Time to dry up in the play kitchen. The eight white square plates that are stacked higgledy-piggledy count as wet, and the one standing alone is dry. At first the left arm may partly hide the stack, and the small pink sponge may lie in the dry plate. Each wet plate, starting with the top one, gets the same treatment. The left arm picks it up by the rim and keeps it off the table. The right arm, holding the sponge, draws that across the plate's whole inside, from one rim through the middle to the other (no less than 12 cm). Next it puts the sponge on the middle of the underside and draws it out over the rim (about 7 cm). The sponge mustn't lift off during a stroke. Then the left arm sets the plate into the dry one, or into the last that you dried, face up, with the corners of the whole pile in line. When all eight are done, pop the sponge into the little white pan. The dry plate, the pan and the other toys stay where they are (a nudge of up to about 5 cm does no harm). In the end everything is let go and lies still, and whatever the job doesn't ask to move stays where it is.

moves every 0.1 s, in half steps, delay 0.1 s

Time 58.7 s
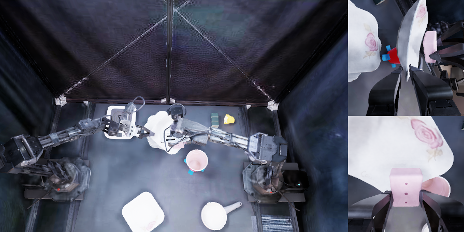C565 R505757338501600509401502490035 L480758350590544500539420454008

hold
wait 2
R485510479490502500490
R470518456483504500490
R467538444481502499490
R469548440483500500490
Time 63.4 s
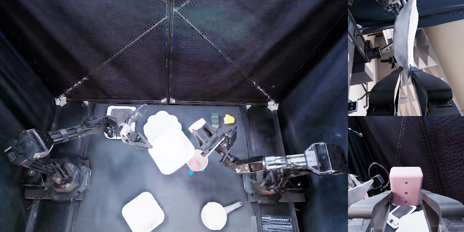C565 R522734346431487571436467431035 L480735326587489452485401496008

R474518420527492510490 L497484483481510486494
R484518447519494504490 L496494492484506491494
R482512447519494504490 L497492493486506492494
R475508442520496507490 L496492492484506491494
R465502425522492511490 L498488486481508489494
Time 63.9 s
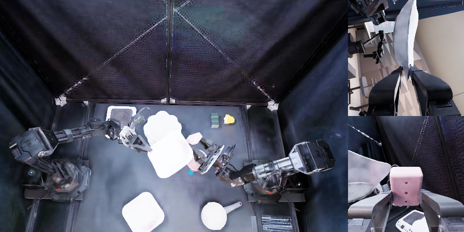C565 R517734332429470564442473423035 L480731321581476447477403508008

R472500443519494509490 L497492493484506491494
R472496447519494509490 L497492493487506491494
R466492445520496510490 L497490493485506489494
R458488435520494510490 L499486492484506488494
R468492449517494507490 L499490494487504491494
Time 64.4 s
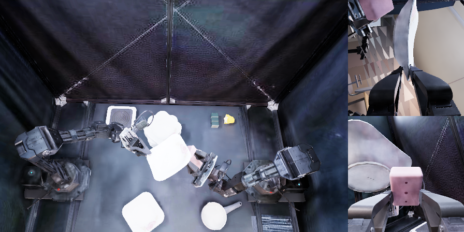C565 R510732319429456555449478417035 L479728317575464444470407520008

R472494457515496506490 L500490497490504493494
R473494466514498505490 L500492503490502493494
R475496467512498504490 L500494503492502494494
R480496473510498503490 L500494503492502494494
R484498478509498501490 L499496504494500495494
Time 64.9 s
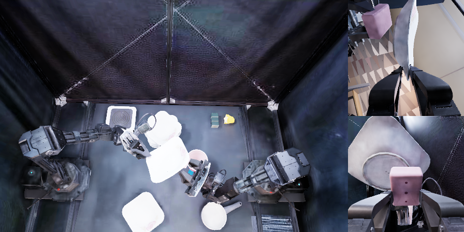C565 R503729310430447548453483413035 L479725314570456443467410528008

R487500483509500501490 L501496506494500495494
R489502485509500501490 L501496506495500496494
R489502485507500500490 L501496508
R489502485507500500490 L501498506495500496494
R491502486507500500490 L500498507495500496494
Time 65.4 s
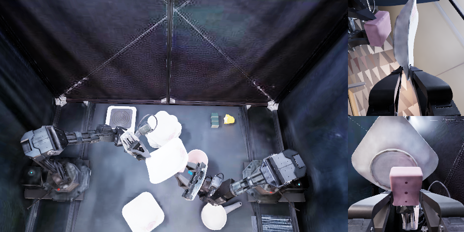C565 R500727306431443545455485412035 L479724313567453443465412531008

R494504488 L500498507
R496506495 L501500508
R500506497 L502500511
R500506500 L502502511
R500506500 L500502510
R500506500 L500502510
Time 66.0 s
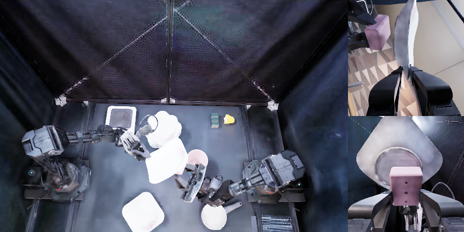C565 R499727305431442543456486411035 L479724312566452443464412533008

R500506500 L500502507
R500504500 L501502506
R500504500 L501502506
L499502504
L499500504
hold
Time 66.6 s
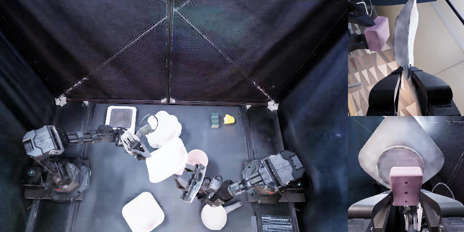C565 R499727305431442543455487411035 L479724313566451443464413533008

hold
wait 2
R488486499499502502490
R475470494
R468468499497502498490
R469472505496498492490
